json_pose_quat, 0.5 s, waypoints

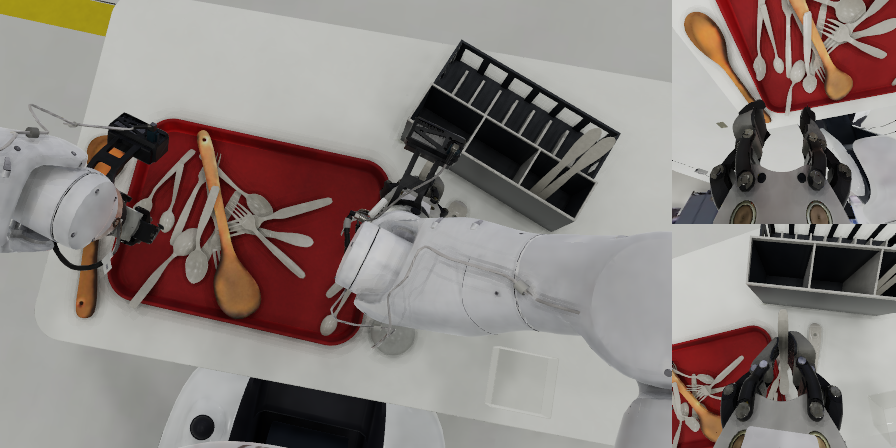R 453 -84 124, 63 -12 -77, -23 -97 -3, 12. L 309 285 152, 6 -2 -100, -23 -97 0, 45. Camera 227 -11 998, 16 4 -99, 22 -98 0
{"right": {"position": [0.453, -0.084, 0.124], "rotation": [0.025, 0.934, -0.113, 0.339], "gripper": 0.012}, "left": {"position": [0.309, 0.285, 0.152], "rotation": [0.004, 0.993, -0.114, 0.033], "gripper": 0.045}}

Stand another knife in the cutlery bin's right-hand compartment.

{"right": {"position": [0.492, -0.222, 0.223], "rotation": [0.024, 0.801, -0.070, 0.593], "gripper": 0.000}, "left": {"position": [0.317, 0.244, 0.089], "rotation": [0.003, 0.999, -0.050, 0.012], "gripper": 0.046}}
